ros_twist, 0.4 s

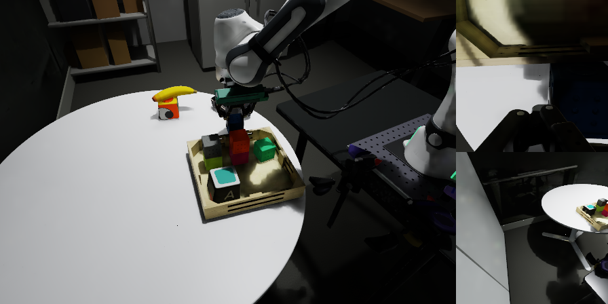R 456 -397 73, 1 0 -100, 97 -24 1, 45. Camera 801 263 653, -31 -65 -70, -90 44 0

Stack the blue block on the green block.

twist: {linear: {x: -0.009, y: 0.028, z: 0.164}, angular: {x: 0.00, y: 0.01, z: 0.02}}
gripper: {position: 0.006}
